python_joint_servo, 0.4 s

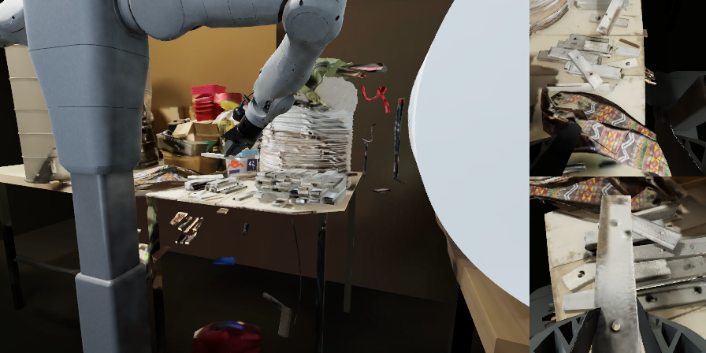R joints -63 -3 33 -121 47 15 31, 322 -150 139, 24 67 -70, 94 -35 -2, 29. L joints -58 -9 52 -108 -46 20 -78, 336 221 328, 0 -58 -81, -100 1 -1, 59. Camera -545 -608 248, 92 36 -18, 36 -93 0
right.servo_j([-1.099, -0.055, 0.584, -2.115, 0.826, 0.269, 0.549])
right.gripper.move(0.029)
left.servo_j([-1.011, -0.150, 0.914, -1.888, -0.807, 0.351, -1.363])
left.gripper.move(0.059)

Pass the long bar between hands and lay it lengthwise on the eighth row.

right.servo_j([-0.854, 0.218, 0.205, -2.102, 1.123, 0.150, 0.256])
right.gripper.move(0.000)
left.gripper.move(0.060)
